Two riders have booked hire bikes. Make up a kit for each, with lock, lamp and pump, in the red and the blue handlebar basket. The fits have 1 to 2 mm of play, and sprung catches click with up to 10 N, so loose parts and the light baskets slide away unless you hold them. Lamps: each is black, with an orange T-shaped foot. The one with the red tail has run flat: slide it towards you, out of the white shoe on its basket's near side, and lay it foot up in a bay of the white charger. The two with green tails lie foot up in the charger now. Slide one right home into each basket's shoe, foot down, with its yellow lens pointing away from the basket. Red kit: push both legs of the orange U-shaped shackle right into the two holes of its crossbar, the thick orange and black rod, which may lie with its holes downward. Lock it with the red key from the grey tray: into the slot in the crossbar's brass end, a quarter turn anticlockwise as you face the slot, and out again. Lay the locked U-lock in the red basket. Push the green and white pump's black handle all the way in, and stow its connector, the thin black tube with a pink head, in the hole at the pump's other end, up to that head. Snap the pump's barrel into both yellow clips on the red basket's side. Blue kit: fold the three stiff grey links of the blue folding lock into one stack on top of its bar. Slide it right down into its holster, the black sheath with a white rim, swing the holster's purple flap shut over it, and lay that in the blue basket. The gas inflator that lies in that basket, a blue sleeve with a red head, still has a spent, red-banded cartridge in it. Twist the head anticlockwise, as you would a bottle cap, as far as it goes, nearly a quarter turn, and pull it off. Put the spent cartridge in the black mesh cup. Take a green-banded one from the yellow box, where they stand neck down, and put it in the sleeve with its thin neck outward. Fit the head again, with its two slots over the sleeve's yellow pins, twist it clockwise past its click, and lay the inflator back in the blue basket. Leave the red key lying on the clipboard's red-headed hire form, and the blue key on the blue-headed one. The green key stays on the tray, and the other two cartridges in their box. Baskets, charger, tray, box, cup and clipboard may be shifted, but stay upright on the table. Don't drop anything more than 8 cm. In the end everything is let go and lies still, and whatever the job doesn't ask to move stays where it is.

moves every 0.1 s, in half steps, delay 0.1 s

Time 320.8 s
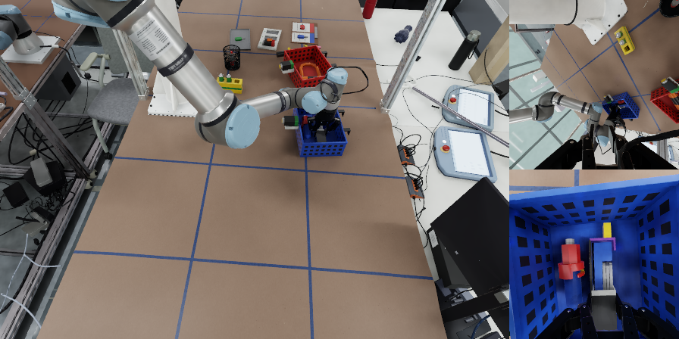C555 R570749474498600499600502499043 L500640554515568428559552562031

hold
hold
hold
hold
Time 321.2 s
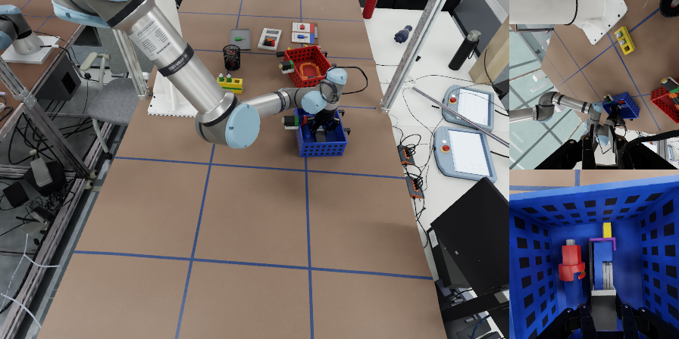C555 R570750474498600499600502499043 L500640554515568428559552562031

hold
R500498500500500500514
R500498500500500500511
R500498500500500500511
R500498500500500500511
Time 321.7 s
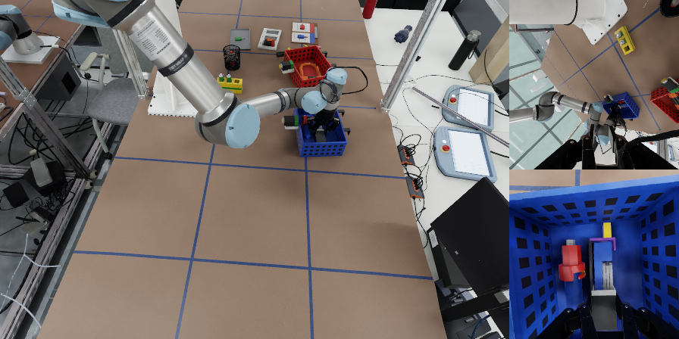C555 R570750474498600499600502499043 L500640554515568428559552562031

R500498500500500500510
hold
hold
hold
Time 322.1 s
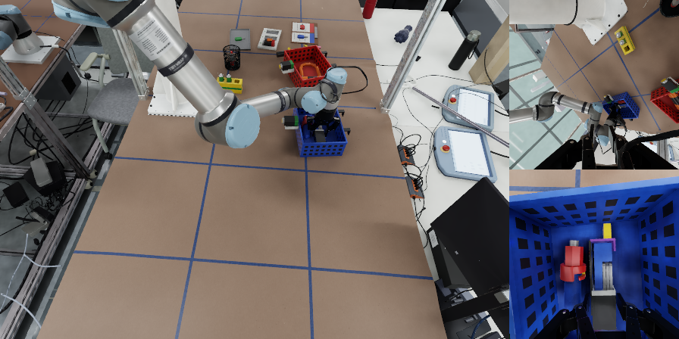C555 R570749474498600499600502499053 L500640554515568428559552562031

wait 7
R501466498
R501432498
R500394500
R500368500
R500352500
R498344499
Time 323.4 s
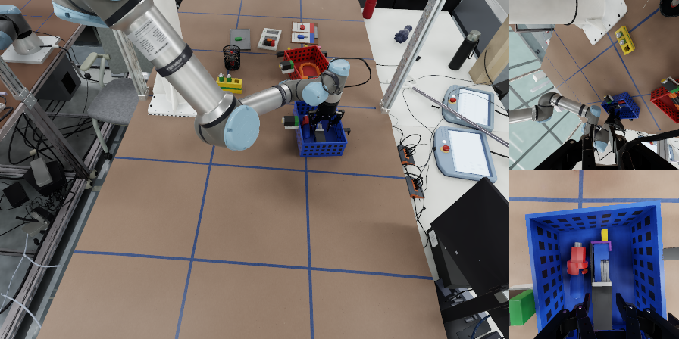C555 R570737474498600499600502499053 L500640554515568428559552562031

R498348499
R497352500
R497390500
R499426502
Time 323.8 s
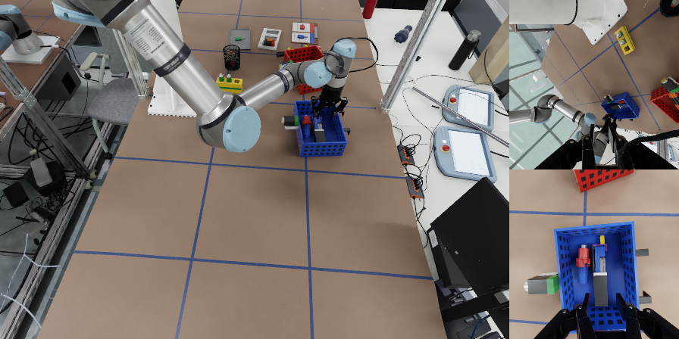C555 R570719474498600499600502499053 L500640554515568428559552562031

R500456503
R500476503
R500488503
R499492504
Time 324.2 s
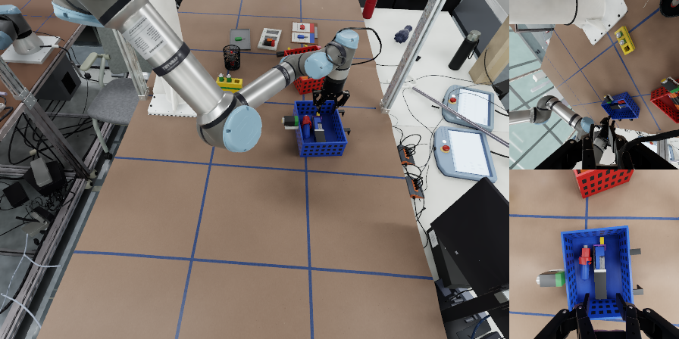C555 R570714474498600499600502499053 L500640554515568428559552562031

R499496504
hold
hold
hold
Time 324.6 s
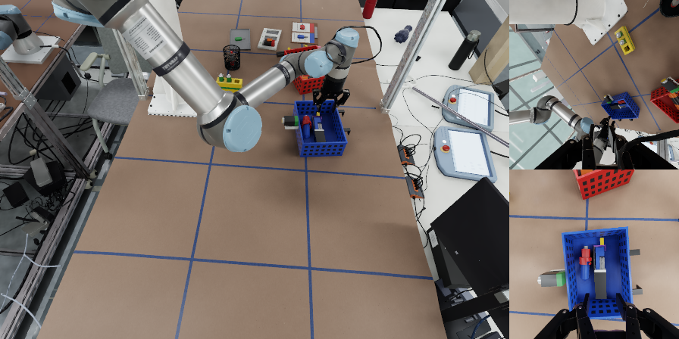C555 R570713474498600499600502499053 L500640554515568428559552562031

hold
hold
hold
hold
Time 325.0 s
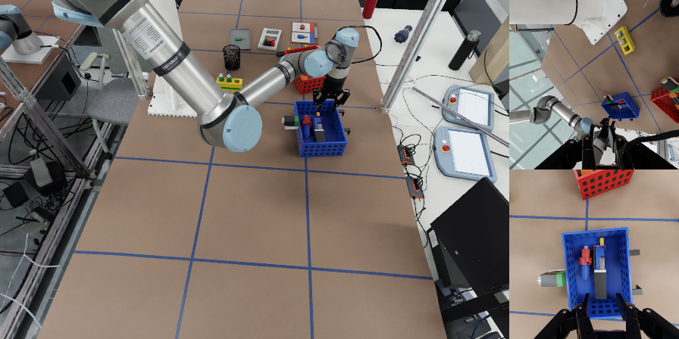C555 R570713474498600499600502499053 L500640554515568428559552562031

hold
hold
hold
hold
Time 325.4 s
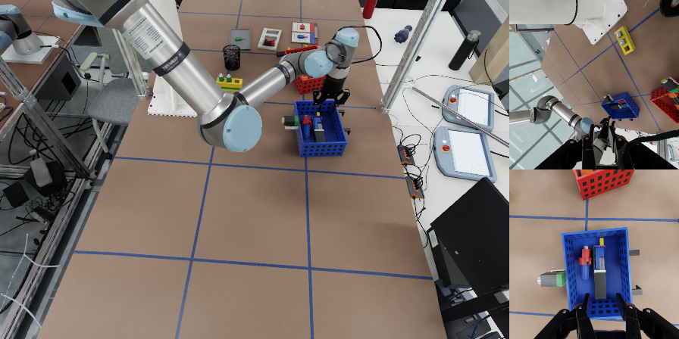C555 R570713474498600499600502499053 L500640554515568428559552562031

hold
hold
hold
hold
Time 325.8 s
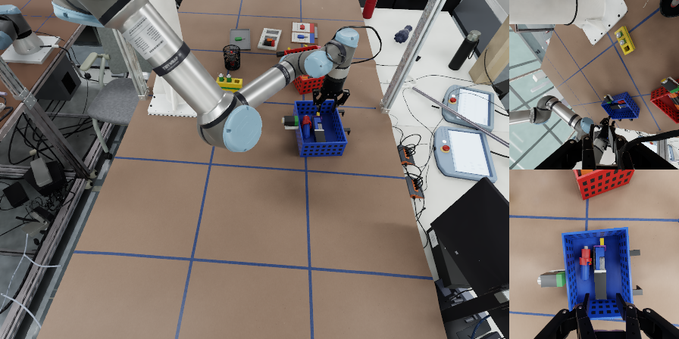C555 R570714474498600499600502499053 L500640554515568428559552562031

done
